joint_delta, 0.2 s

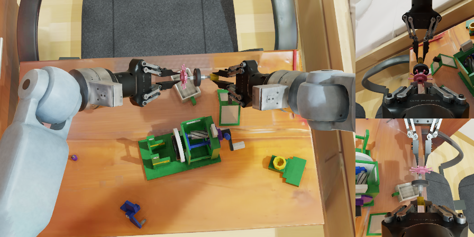R joints 18 44 -98 91 31 -1 6, 509 -104 115, 46 54 -71, 85 -4 52, 14. L joints 46 -78 -13 -82 36 -13 59, 505 -20 133, 32 -74 -60, -85 5 -52, 15. Camera 102 -2 1099, 31 -2 -95, -5 -100 0

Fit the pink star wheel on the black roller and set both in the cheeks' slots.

R501505504507501502502486 L500499501500499500500485
